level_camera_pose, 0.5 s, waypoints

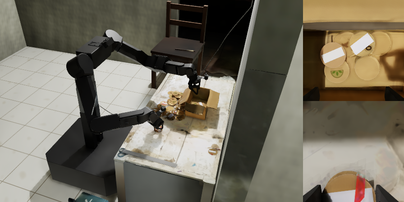R 49 1178 1436, 40 86 32, 62 0 -79, 53. L 321 1063 1682, 36 92 -12, -30 -1 -96, 67. Camera 1210, 0 56 83, 100 0 0
R512795609540586532562500421053 L580766671536592488470499404067

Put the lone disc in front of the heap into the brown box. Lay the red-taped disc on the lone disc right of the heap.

R512798609539587531561501421050 L564766664538591485464500407068
